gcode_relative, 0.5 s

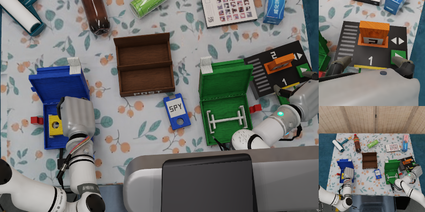R 441 -384 78, 65 23 -72, 35 -94 2, 77, tips -8 57 130, -8 151 137, -14 92 79, -32 91 75, -51 96 71. L 378 202 60, 0 31 -95, 99 -10 -3, 79, tips -4 50 136, -4 146 145, 8 87 85, 26 89 81, 44 95 78. Camera 203 -7 1102, 19 -1 -98, -8 -100 0

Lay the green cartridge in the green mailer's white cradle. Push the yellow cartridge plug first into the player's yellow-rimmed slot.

T1 G91 G1 X-17.0 Y-4.3 Z-12.0 A-4.3 B15.9 C-0.9 S84.3
T2 G91 G1 X0.0 Y0.0 Z0.0 A0.0 B0.0 C0.0 S84.3
